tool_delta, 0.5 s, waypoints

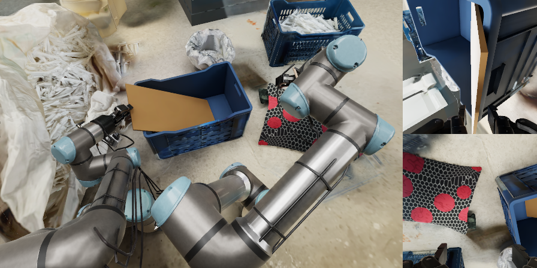R 311 604 521, 3 88 47, -100 1 5, 87. L -316 753 531, 39 43 81, -55 82 -17, 35. Camera 1038, -1 88 48, 100 2 0

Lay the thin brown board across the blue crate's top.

L501499528500500500498
